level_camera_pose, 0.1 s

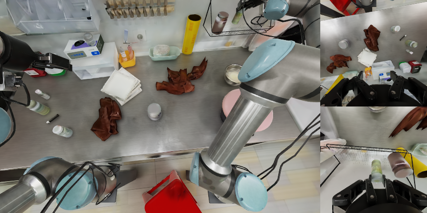R 468 425 824, -11 78 62, -98 0 -18, 37. L -345 330 301, 2 88 47, -100 0 4, 88. Camera 746, 0 90 43, 100 0 0
R617606456489578562402500482037 L414583325502588547400500504088

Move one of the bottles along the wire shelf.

R617606456488578562402500481000
